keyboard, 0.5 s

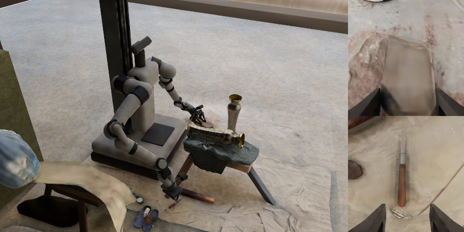R -2 1294 1118, 14 98 14, 70 0 -72, 39. L 219 1355 1895, 63 47 -62, -70 -1 -72, 48. Base. Camera 1372, 0 56 83, 100 0 0

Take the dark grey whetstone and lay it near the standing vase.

R> a12 f11 s3 x3 L> d5 f2 l1 x36 B 0 0 0.1
